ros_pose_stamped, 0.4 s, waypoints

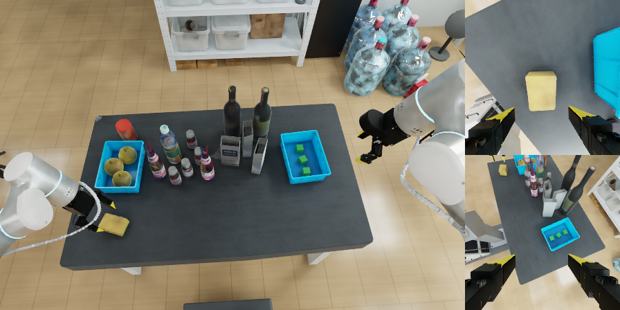R 557 -435 407, 11 32 -94, 94 -33 0, 84. L 476 445 98, -12 -32 -94, 94 -34 0, 81. Camera 95 -17 1204, 50 -2 -87, -4 -100 0
right_pose: {position: {x: 0.5569, y: -0.4351, z: 0.4070}, orientation: {x: -0.804, y: -0.568, z: -0.143, w: 0.101}}
right_gripper: {position: 0.0838}
left_pose: {position: {x: 0.4765, y: 0.4446, z: 0.0979}, orientation: {x: 0.806, y: 0.567, z: -0.140, w: 0.098}}
left_gripper: {position: 0.0807}

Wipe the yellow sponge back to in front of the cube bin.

right_pose: {position: {x: 0.5568, y: -0.4357, z: 0.4071}, orientation: {x: -0.804, y: -0.568, z: -0.143, w: 0.100}}
right_gripper: {position: 0.0846}
left_pose: {position: {x: 0.4748, y: 0.4406, z: 0.0405}, orientation: {x: 0.799, y: 0.577, z: -0.142, w: 0.098}}
left_gripper: {position: 0.0803}
